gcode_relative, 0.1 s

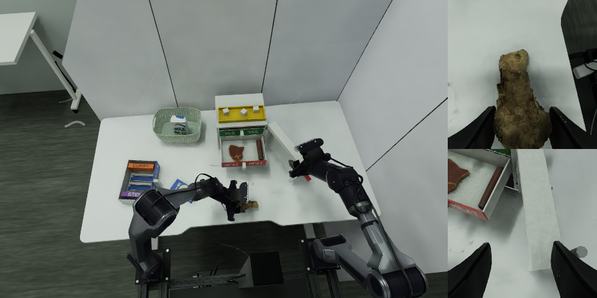R 280 -235 232, 63 24 -74, 36 -93 0, 51. L 192 -41 32, -7 -54 -84, -99 15 -2, 44. Camera -99 32 1038, 48 -1 -88, -7 -100 -2

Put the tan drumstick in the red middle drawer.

T1 G91 G1 X0.0 Y0.0 Z0.0 A0.0 B0.0 C0.0 S49.8
T2 G91 G1 X7.4 Y-2.5 Z16.1 A-0.7 B1.2 C3.3 S0.0
